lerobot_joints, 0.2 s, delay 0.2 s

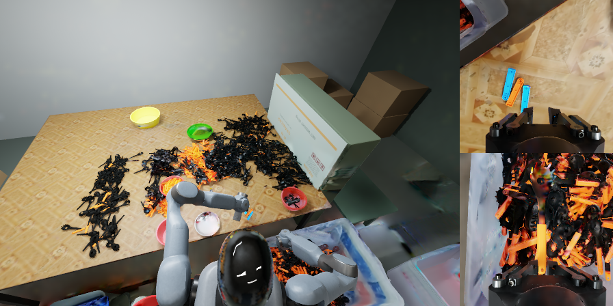R joints -22 40 -52 79 155 17 53, 369 -336 -164, 3 -9 -100, -94 -34 0, 13. L joints -37 -79 95 -87 30 -10 46, 556 -36 91, 41 -10 -91, 25 97 0, 23. Camera -109 45 1310, 70 2 -71, 7 -100 3
{"right_j1.pos": -21.9, "right_j2.pos": 40.1, "right_j3.pos": -52.3, "right_j4.pos": 78.7, "right_j5.pos": 155.1, "right_j6.pos": 16.7, "right_j7.pos": 52.5, "right_grip.pos": 13, "left_j1.pos": -36.8, "left_j2.pos": -78.6, "left_j3.pos": 95.4, "left_j4.pos": -86.9, "left_j5.pos": 30.5, "left_j6.pos": -10.1, "left_j7.pos": 45.8, "left_grip.pos": 23}

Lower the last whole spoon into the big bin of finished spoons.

{"right_j1.pos": -27.3, "right_j2.pos": 43.0, "right_j3.pos": -45.8, "right_j4.pos": 74.2, "right_j5.pos": 150.4, "right_j6.pos": 14.2, "right_j7.pos": 52.9, "right_grip.pos": 0, "left_j1.pos": -34.9, "left_j2.pos": -79.9, "left_j3.pos": 93.9, "left_j4.pos": -83.5, "left_j5.pos": 33.8, "left_j6.pos": -13.2, "left_j7.pos": 44.0, "left_grip.pos": 24}
